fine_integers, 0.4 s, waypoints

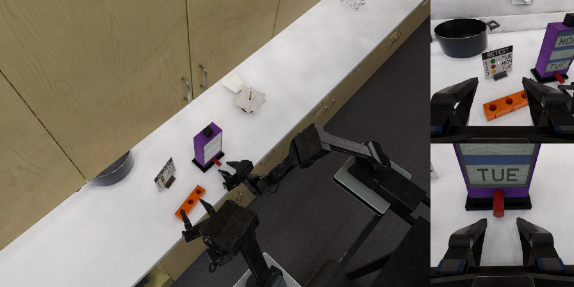R 427 8 34, 91 -3 -40, -2 -100 4, 42. L 347 258 199, 95 -24 -21, -25 -97 1, 65. Camera 29 487 1264, 35 -37 -86, -71 -70 1
42680,840,3427,25996,75,16932,4228,34742,25838,19932,23079,-2783,18615,6500

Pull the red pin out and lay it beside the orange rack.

43084,1502,4799,26061,-139,17208,4172,34747,25838,19955,23089,-2781,18610,6500
